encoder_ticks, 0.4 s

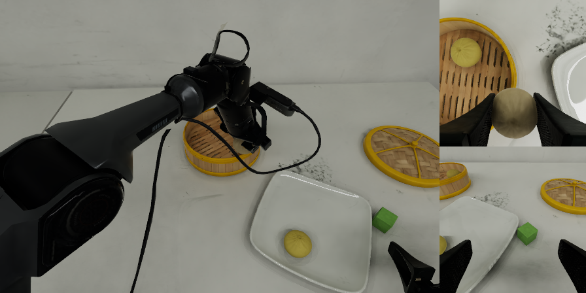R joints 2 1 1 2 26 0, 168 -287 113, 91 8 -41, 7 -100 -3, 100. L joints -39 122 -111 -1 60 13, 415 -16 121, 28 -24 -93, -75 -66 -6, 42. Camera 23 47 513, 69 0 -72, -2 -100 -2
2075,2057,2063,2065,2339,2045,100,1609,3437,789,2039,2734,2191,42

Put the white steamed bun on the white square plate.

2075,2057,2063,2065,2339,2045,100,1515,3452,777,2060,2727,2142,36
